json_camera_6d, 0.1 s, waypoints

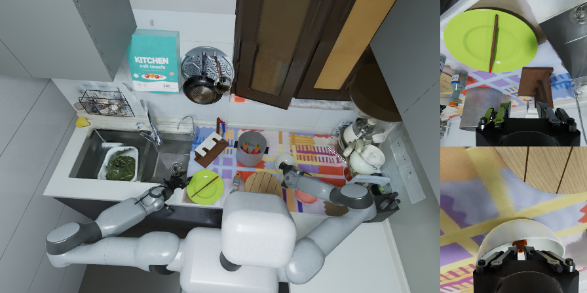R 409 112 1493, 10 -19 98, -92 -38 2, 13. L -173 156 1284, 46 -27 85, -82 -49 29, 45. Camera 1349, 2 -52 -85
{"right": {"position": [0.409, 0.112, 1.493], "rotation": [-0.367, 0.904, 0.218, -0.925, -0.380, 0.021], "gripper": 0.013}, "left": {"position": [-0.173, 0.156, 1.284], "rotation": [-0.343, 0.827, 0.446, -0.820, -0.495, 0.287], "gripper": 0.045}}

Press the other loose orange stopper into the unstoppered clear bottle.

{"right": {"position": [0.409, 0.110, 1.493], "rotation": [-0.365, 0.905, 0.218, -0.925, -0.378, 0.021], "gripper": 0.003}, "left": {"position": [-0.172, 0.155, 1.283], "rotation": [-0.341, 0.830, 0.442, -0.817, -0.494, 0.297], "gripper": 0.046}}
